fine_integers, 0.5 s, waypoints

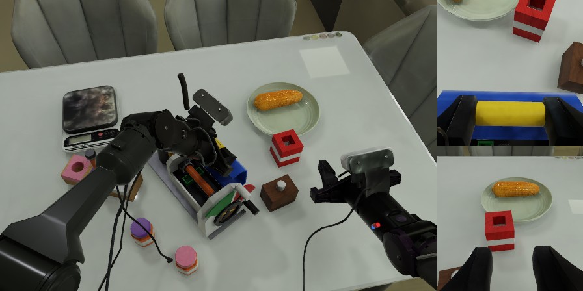R 332 -268 173, 90 7 -43, 8 -100 0, 30. L 426 -62 144, 31 -55 -78, -87 -49 0, 48. Camera 13 7 743, 57 -9 -82, -16 -99 0
33208,-26838,17289,-26190,-962,-16525,2993,42581,-6224,14387,23110,-13552,8207,4771

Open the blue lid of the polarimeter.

33644,-27364,17885,-26260,-724,-16538,3078,43542,-7812,13652,23268,-13646,7986,6218
